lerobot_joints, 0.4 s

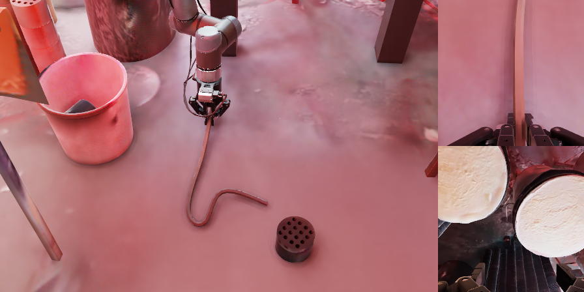R joints 44 -126 111 -95 -71 -41, 373 -379 1159, 46 -1 -89, 3 100 0, 88. L joints 246 37 68 -202 -87 -200, -401 321 30, -14 1 -99, 6 100 0, 16. Camera -1491 173 1205, 64 7 -76, 9 -100 -2
{"right_j1.pos": 43.8, "right_j2.pos": -125.8, "right_j3.pos": 110.5, "right_j4.pos": -94.8, "right_j5.pos": -71.1, "right_j6.pos": -41.5, "right_grip.pos": 100, "left_j1.pos": 246.0, "left_j2.pos": 36.8, "left_j3.pos": 67.9, "left_j4.pos": -202.4, "left_j5.pos": -87.0, "left_j6.pos": -200.0, "left_grip.pos": 18}

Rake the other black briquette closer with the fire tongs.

{"right_j1.pos": 43.8, "right_j2.pos": -125.8, "right_j3.pos": 110.5, "right_j4.pos": -94.8, "right_j5.pos": -71.1, "right_j6.pos": -41.5, "right_grip.pos": 100, "left_j1.pos": 251.2, "left_j2.pos": 34.3, "left_j3.pos": 66.1, "left_j4.pos": -197.8, "left_j5.pos": -88.7, "left_j6.pos": -191.6, "left_grip.pos": 0}
